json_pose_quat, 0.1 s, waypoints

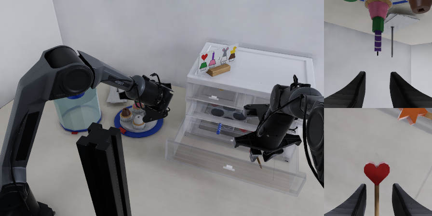R 356 -197 100, 16 7 -98, 41 -91 0, 28. L 464 208 146, 67 60 -44, -67 75 0, 26. Camera -199 -140 657, 72 30 -62, 38 -93 0
{"right": {"position": [0.356, -0.197, 0.100], "rotation": [0.019, -0.974, -0.207, -0.086], "gripper": 0.028}, "left": {"position": [0.464, 0.208, 0.146], "rotation": [0.496, -0.303, 0.791, 0.189], "gripper": 0.026}}

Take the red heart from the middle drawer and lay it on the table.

{"right": {"rotation": [0.021, -0.973, -0.213, -0.085], "gripper": 0.000}, "left": {"position": [0.463, 0.208, 0.147], "gripper": 0.027}}
